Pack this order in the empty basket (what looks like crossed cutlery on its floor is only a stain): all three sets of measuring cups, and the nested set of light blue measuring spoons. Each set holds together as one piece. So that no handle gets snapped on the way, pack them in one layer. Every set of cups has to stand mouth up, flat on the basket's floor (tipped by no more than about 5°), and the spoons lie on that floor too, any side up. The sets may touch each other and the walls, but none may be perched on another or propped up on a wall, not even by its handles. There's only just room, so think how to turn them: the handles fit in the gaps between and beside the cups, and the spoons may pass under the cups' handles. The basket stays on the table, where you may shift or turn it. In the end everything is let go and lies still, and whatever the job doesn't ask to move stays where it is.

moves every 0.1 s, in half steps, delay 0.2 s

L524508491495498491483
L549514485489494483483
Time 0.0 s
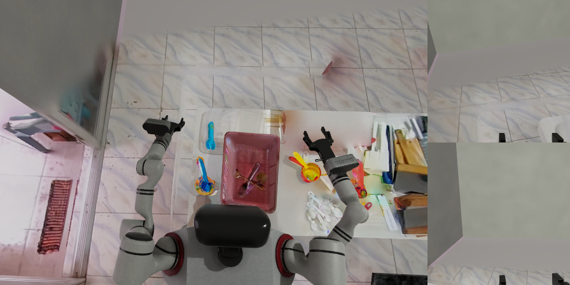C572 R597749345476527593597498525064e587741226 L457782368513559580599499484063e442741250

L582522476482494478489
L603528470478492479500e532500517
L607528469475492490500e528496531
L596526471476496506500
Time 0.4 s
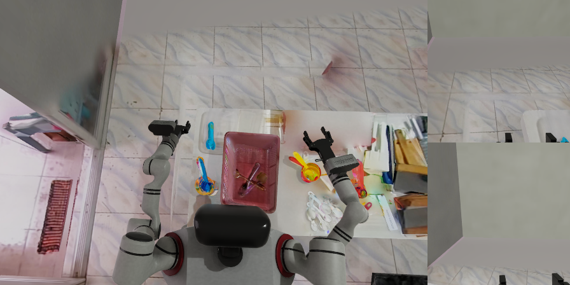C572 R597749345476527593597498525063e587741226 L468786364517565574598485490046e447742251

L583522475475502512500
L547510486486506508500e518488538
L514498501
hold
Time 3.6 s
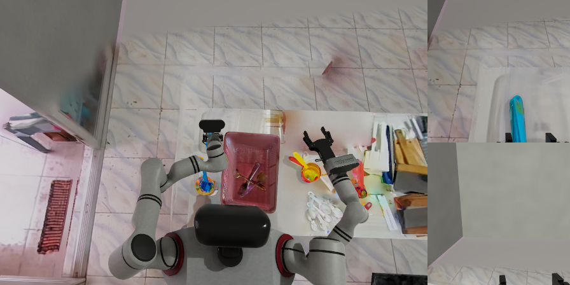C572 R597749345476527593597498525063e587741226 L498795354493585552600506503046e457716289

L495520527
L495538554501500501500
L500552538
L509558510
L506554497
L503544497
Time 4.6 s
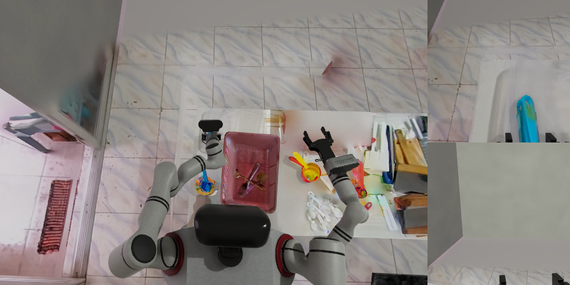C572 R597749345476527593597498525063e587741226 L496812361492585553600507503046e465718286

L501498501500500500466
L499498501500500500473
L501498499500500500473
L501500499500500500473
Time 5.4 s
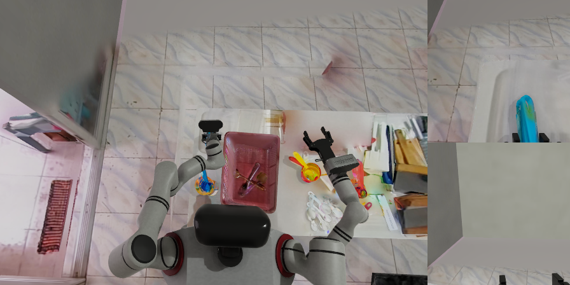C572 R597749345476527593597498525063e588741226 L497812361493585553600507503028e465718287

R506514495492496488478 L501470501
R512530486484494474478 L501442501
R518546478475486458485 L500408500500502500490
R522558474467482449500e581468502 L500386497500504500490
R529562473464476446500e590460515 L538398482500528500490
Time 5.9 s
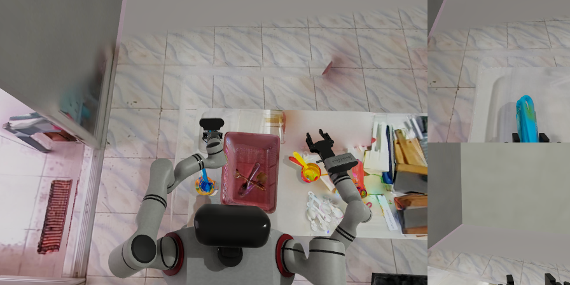C572 R599754343477537590595488529043e592740226 L498803361494584553600506502028e461715289

R531560472462472448500 L568420465501548501490
R531560472462470450500 L596460444500560500490
R528558471462468453500 L601484442500566500490
R531560472461464457500 L610498436499568499490
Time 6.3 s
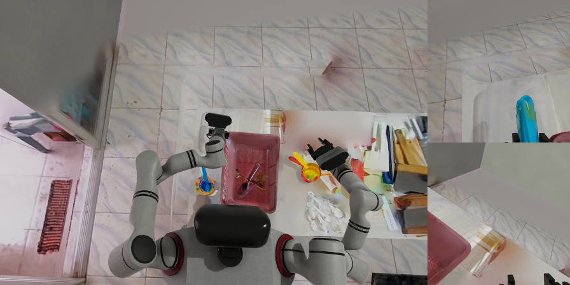C572 R603767337481567572579467551042e607732230 L509785356507584554597507477028e453708293

R531558474459462459500 L610498439500568497490
R531556474460460463500 L611500438499568499490
R528554474460458466500 L611500438499568499490
R529554473457458471500 L587504453497552497490
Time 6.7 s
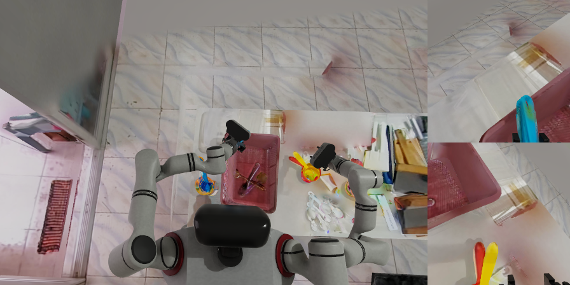C572 R609781330489589545551466579042e618724243 L531784343532584544573508432028e453706294

R528552477457456474500 L562506464497534497490
R520536484468468483500 L528506483499516499490
R512524492478476491500 L513500491
R507512496487488495500
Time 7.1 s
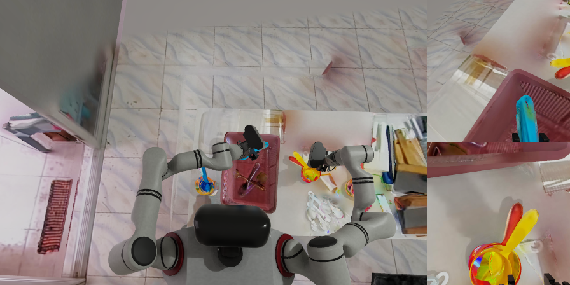C572 R614793324498599514519486597042e619716259 L546785335545584530546507412028e458704295

hold
hold
hold
hold
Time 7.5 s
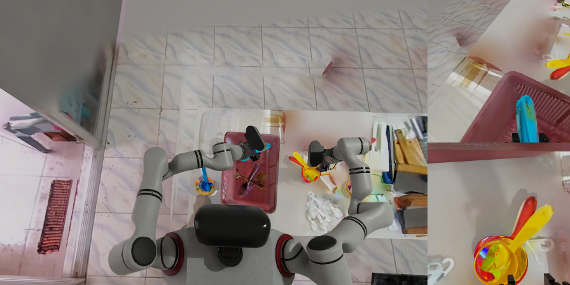C572 R616795323501600507511493599042e617714265 L547785334546584529545506411028e459705295

hold
L501526499
L504554496
L500568492
L502564493
R489516500 L502558496
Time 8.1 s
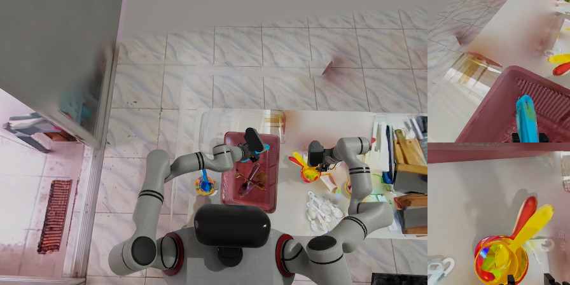C572 R616795323501600507511493599042e617714265 L547792334546584529545506411028e460708293

R479530501 L503556494
R480544502 L503548494
R493548504 L502542493
R498546504 L503532494e516504494
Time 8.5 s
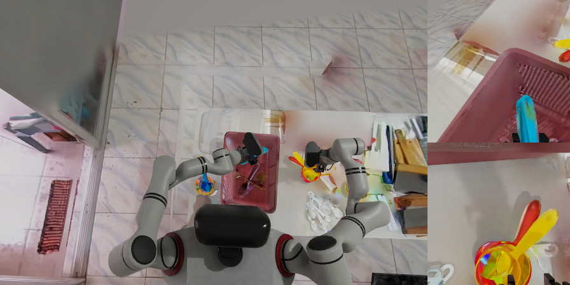C572 R613799323501600506511494599042e616716265 L547803334546584530545507411028e464713290

R497538506 L503528494e516500496
R496526504 L504518496
R497518503 L504514496
R498508504503498500460 L503506497500502500514
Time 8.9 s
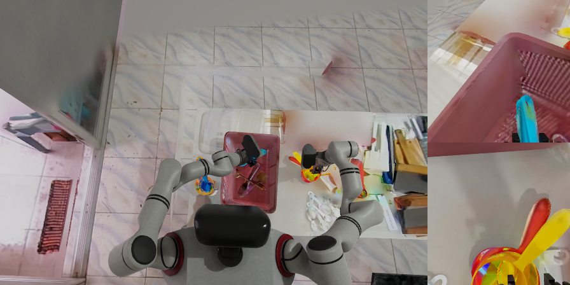C572 R613807323501600506512494599042e613719266 L547810334546584529545507411028e466715288

R500498503501498499460 L502500496500500500510
R500498500500500500471 L502498496500500500508
R501500499500500500477
R500500500500500500477
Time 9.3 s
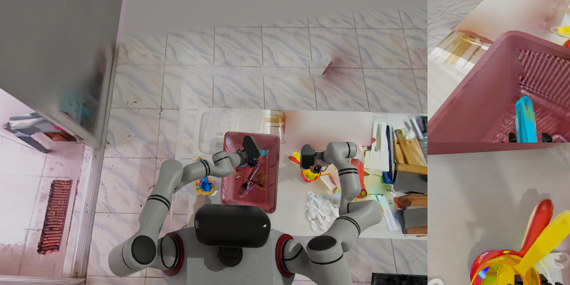C572 R613809324501600507511493599023e612719265 L548811334546584529545506411037e467716288

R499498501501500501477
hold
hold
hold
hold
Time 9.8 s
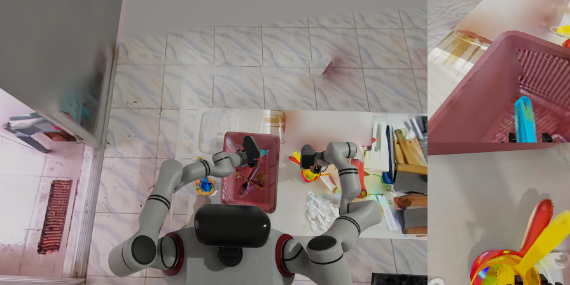C572 R613808324501600507511493599024e613719265 L548811333546584529545507411037e467715288

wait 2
R501472501 L501470499
R501446501 L502442496
R493412501499504499490 L490406498505512506500
R483390499 L473386495507522513500
R447400508501508499490 L438402492509544524508
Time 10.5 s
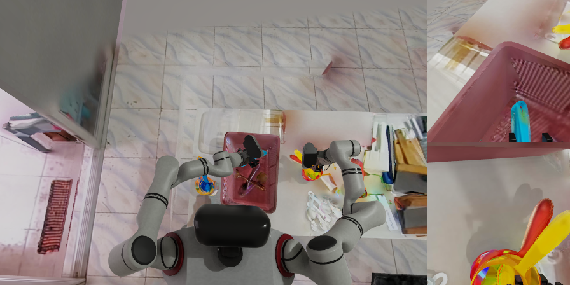C572 R612801324500600507512493599024e614717266 L548803332546584528543507410037e463711291

R421420505501516499490 L409432486510564534508
R392456507500516500490 L390464484506568536505
R381480509500518500490 L392482480502572531500
R374494508499516501490 L392494477499572525500
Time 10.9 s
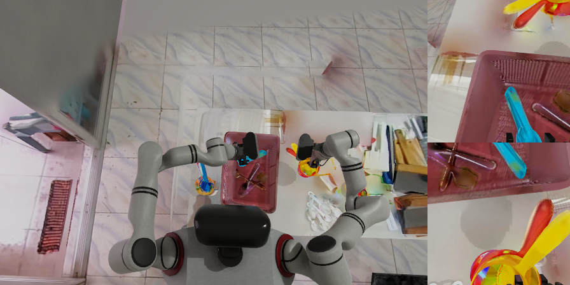C572 R600783324502600507522493597024e614713270 L534786329537591518503518402044e454695298

R374496508500516500490 L390498479498572524500
R374500508500518500490 L388500478495574521500
R372502509500516500490 L393500479492574518500
R402506506499512499490 L395516477488574514500
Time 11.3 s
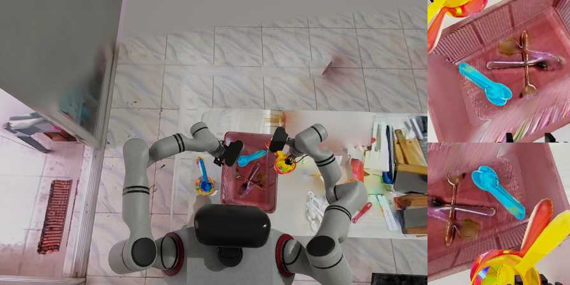C572 R576781326502600506537493593024e601716280 L510785324524597501444514418044e447690299

R429508503500506500490e457492524 L400530478485576511500
R469506502e487490512 L434540482486556508500
R487500501 L472542485487538504500
L499524490493520501500
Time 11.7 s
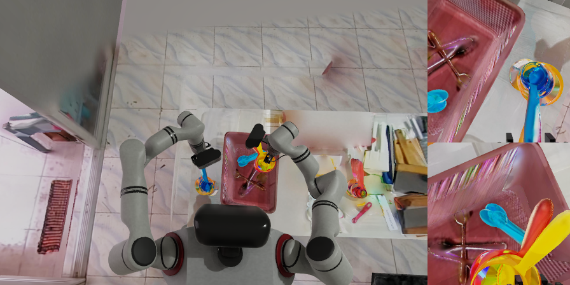C572 R558782327503600506545493589024e589717285 L489790320509598485408503461044e445691298

L503508494
L506500500
hold
hold
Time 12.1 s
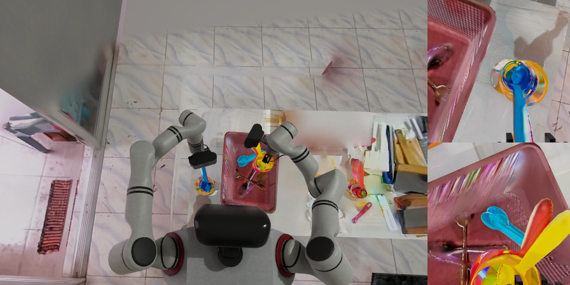C572 R558782327503600506545493589024e589716286 L487794319506598480404500473044e450695298

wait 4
R503526500
R503554500500502497490
R504566499
R499564499
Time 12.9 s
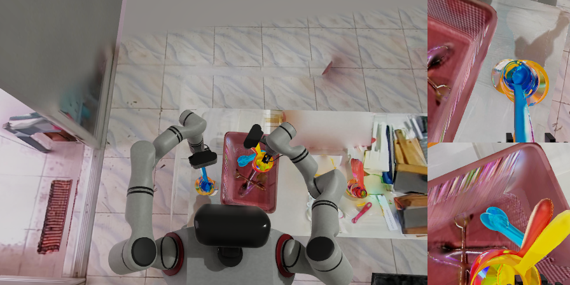C572 R558786327503600506545493589024e588717285 L487794319506598480404500473044e450695298

R501560499 L505512485
R500556497 L510522469
R500548500 L504538472
R500542500 L499548487
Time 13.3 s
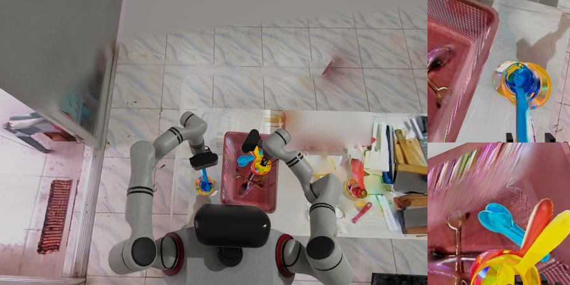C572 R558798327504600506546492589024e587722282 L488795317506598479404500473044e450696298

R500534500 L499548490
R501528499 L500540492
R501520499 L500528494
R501516499 L499520496
